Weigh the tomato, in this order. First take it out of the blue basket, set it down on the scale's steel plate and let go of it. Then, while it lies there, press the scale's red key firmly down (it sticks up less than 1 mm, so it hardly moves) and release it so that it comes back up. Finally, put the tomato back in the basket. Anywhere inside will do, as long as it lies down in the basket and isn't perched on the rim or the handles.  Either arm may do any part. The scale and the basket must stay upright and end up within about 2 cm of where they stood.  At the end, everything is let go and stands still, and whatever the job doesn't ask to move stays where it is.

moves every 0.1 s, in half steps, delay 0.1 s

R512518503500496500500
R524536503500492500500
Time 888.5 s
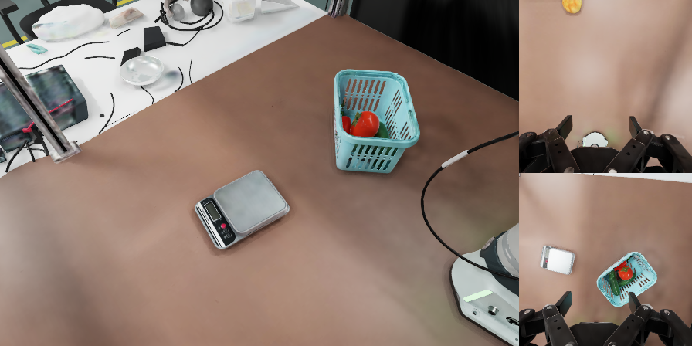C554 R537570413503600496570501572088e610517325 L340568223508600494561499579088e416516144

R548572508502482502500
R572598511502474502500
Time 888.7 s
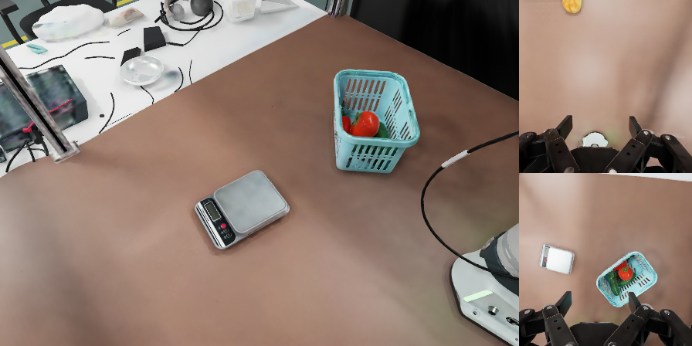C554 R538573414503600495568501573088e610517324 L340568223508600494561499579088e416516144

R596622510504472502500
R608634507504470502500
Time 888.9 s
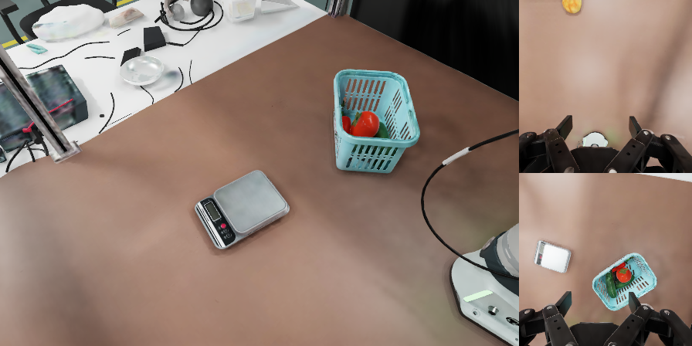C554 R541580416503600495564502577088e612517323 L340568223508600494561499579088e416516144

R612642503504468502500
R610644499506468502500
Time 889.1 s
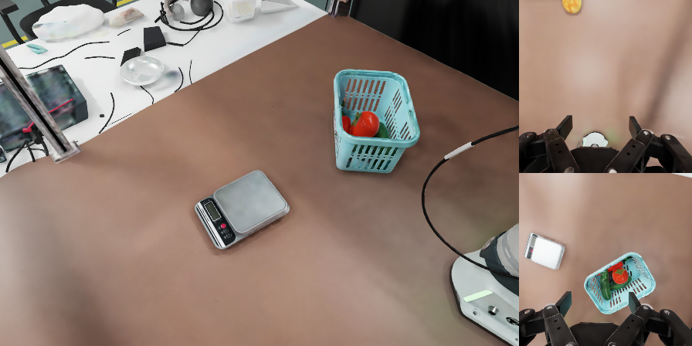C554 R546588417503600495560502580088e614516322 L340568223508600494561499579088e416516144

R606646499506466504500
R600646497506464504500
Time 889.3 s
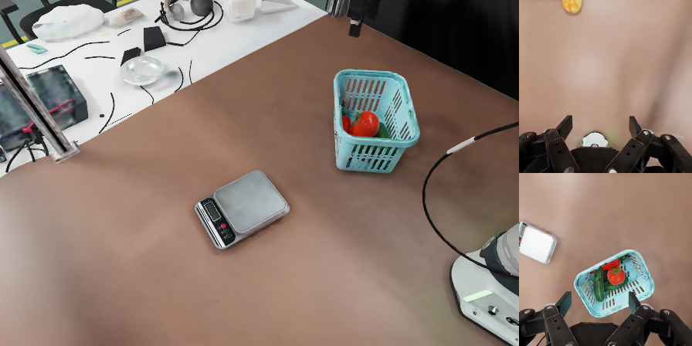C554 R556602419503600495553503585088e617516320 L340568223508600494561499579088e416516144

R592648498506460504500
R586650498508458502500
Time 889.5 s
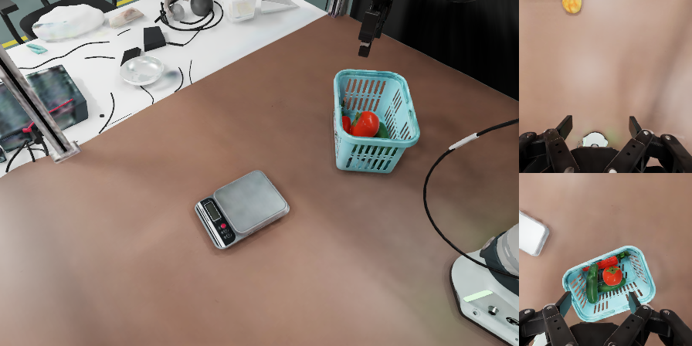C554 R563614419502600496546503589088e618516320 L340568223508600494561499579088e416516144

R570642499508458502500
R556634501506456502500
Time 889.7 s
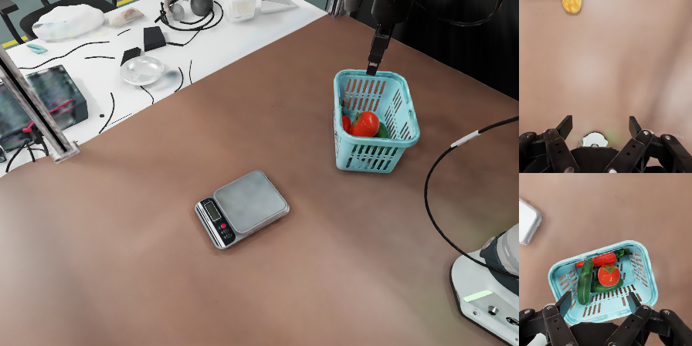C554 R569626419501600497537502593088e619516321 L340568223508600494561499579088e416516144

R536608504506462502500
R522584505504468502500
